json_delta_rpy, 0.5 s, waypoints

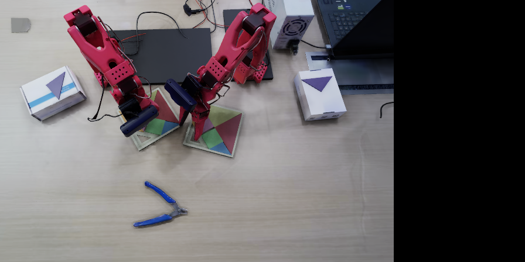R 123 -98 20, 1 0 -100, 50 -87 1, 46. L 154 9 18, 35 -42 -84, -80 -60 -3, 53. Camera 388 24 622, -34 2 -94, 4 100 1

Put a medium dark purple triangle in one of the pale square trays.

{"right": {"position": {"x": 1.9, "y": 2.4, "z": 1.6}, "rotation": {"roll": -0.2, "pitch": 0.3, "yaw": -0.4}, "grip": 0.41}, "left": {"position": {"x": 2.2, "y": 0.4, "z": 15.8}, "rotation": {"roll": 2.4, "pitch": 1.9, "yaw": 0.0}}}
